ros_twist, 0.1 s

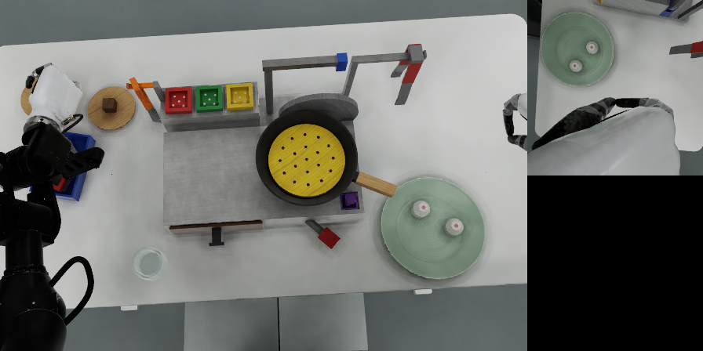R 394 -345 216, 6 19 -98, 98 16 9, 0, tips -1 134 189, -1 159 210, -15 120 159, -37 126 154, -58 132 150. L 585 409 32, 34 55 -77, 83 -56 -3, 91, tips 3 78 195, 3 196 205, 18 115 159, 40 119 155, 62 123 151. Camera 150 -4 866, 30 1 -95, -5 -100 -3

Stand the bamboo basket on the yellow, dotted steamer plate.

right_twist: {linear: {x: 0.000, y: 0.000, z: 0.000}, angular: {x: 0.00, y: 0.00, z: 0.00}}
right_gripper: {position: 0.000}
right_thumb: {thumb_x: 0.000, thumb_y: 0.000, thumb_z: 0.000}
right_index: {index_x: 0.000, index_y: 0.000, index_z: 0.000}
right_middle: {middle_x: 0.000, middle_y: 0.000, middle_z: 0.000}
right_ring: {ring_x: 0.000, ring_y: 0.000, ring_z: 0.000}
right_little: {little_x: 0.000, little_y: 0.000, little_z: 0.000}
left_twist: {linear: {x: 0.008, y: 0.005, z: -0.005}, angular: {x: 0.00, y: 0.00, z: 0.00}}
left_gripper: {position: 0.094}
left_thumb: {thumb_x: 0.000, thumb_y: 0.000, thumb_z: 0.000}
left_index: {index_x: 0.000, index_y: 0.000, index_z: 0.000}
left_middle: {middle_x: 0.000, middle_y: 0.000, middle_z: 0.000}
left_ring: {ring_x: 0.000, ring_y: 0.000, ring_z: 0.000}
left_little: {little_x: 0.000, little_y: 0.000, little_z: 0.000}
